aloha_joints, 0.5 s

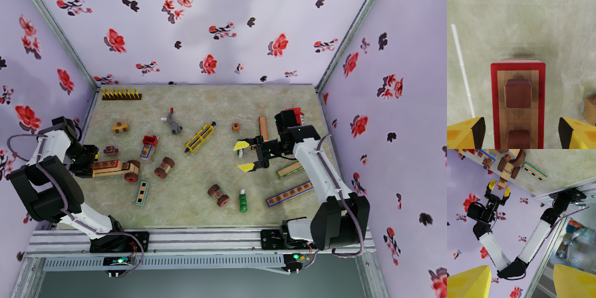R joints 9 78 64 -64 -67 75, 220 -115 236, -6 92 -38, -86 -24 -44, 48. L joints 26 96 67 -59 0 -64, 268 437 67, 3 2 -100, 100 0 3, 57. Camera -121 -44 912, 48 -3 -88, -2 -100 2
[0.457, 1.676, 1.171, -1.031, -0.006, -1.113, 0.62, 0.150, 1.358, 1.120, -1.116, -1.167, 1.305, 0.51]

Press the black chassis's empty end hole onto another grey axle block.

[0.468, 1.735, 1.127, -0.956, -0.010, -1.113, 0.62, 0.150, 1.358, 1.120, -1.116, -1.167, 1.305, 0.52]
